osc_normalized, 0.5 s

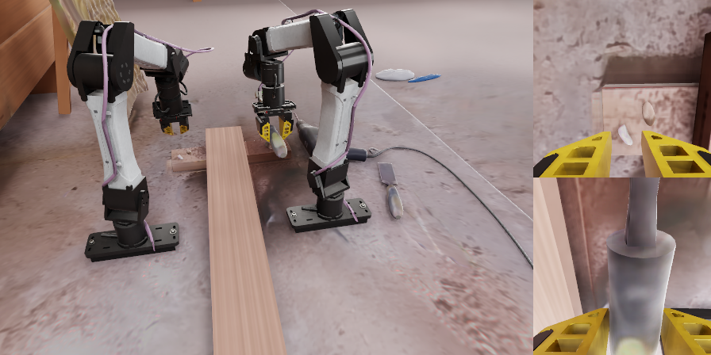R 195 -138 139, -18 -1 -98, 3 -100 0, 32. L 342 121 108, 31 0 -95, 2 -100 1, 20. Camera -666 57 632, 80 -16 -58, -20 -98 0

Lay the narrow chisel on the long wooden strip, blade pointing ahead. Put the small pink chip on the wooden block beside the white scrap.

[-0.141, 0.413, 0.007, -0.001, -0.003, -0.017, 0.57, -0.068, 0.314, 0.167, -0.001, -0.045, -0.349, 0.56]
